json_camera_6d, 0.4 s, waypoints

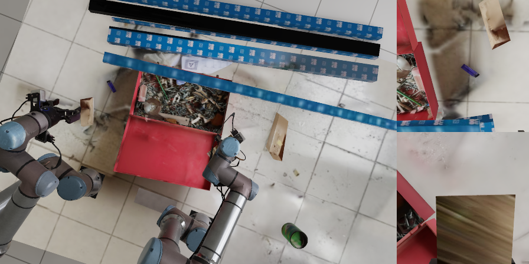R 123 80 1360, 0 8 100, 59 81 -6, 62. L -510 -107 1092, 18 -41 90, -93 -36 3, 88. Camera 1511, 1 -4 -100
{"right": {"position": [0.123, 0.080, 1.360], "rotation": [0.810, -0.584, 0.049, 0.587, 0.808, -0.060], "gripper": 0.062}, "left": {"position": [-0.510, -0.107, 1.092], "rotation": [-0.311, 0.840, 0.445, -0.933, -0.359, 0.026], "gripper": 0.088}}

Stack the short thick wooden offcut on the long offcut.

{"right": {"position": [0.318, 0.045, 1.390], "rotation": [0.470, -0.882, 0.026, 0.883, 0.470, -0.014], "gripper": 0.022}, "left": {"position": [-0.510, -0.107, 1.092], "rotation": [-0.311, 0.840, 0.445, -0.933, -0.359, 0.026], "gripper": 0.088}}
